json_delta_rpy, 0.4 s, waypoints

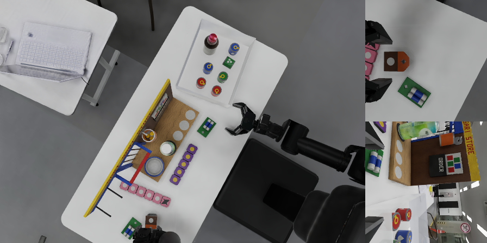R 413 -203 74, 98 17 -12, 16 -98 -8, 107. L 473 374 99, 1 0 -100, 90 43 1, 64. Camera 523 4 1151, 4 -8 -100, -88 -48 0

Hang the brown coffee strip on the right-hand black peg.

{"left": {"position": {"x": 1.0, "y": 1.5, "z": -60.4}, "rotation": {"roll": -0.1, "pitch": 0.1, "yaw": 0.0}, "grip": 0.59}}
